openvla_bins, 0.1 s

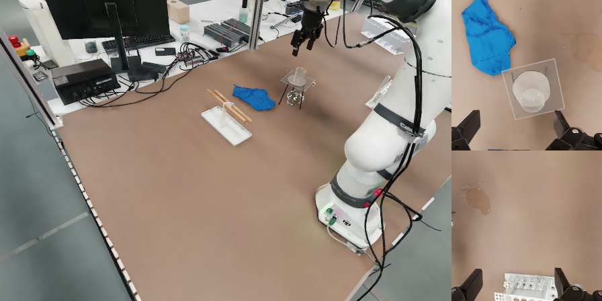R 762 -665 1217, -28 75 60, 72 -25 65, 88. L 318 -410 1055, -6 65 76, 78 -45 45, 88. Camera 774, 7 -65 -76

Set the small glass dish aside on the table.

125 135 124 127 127 129 255 134 130 134 126 127 128 255
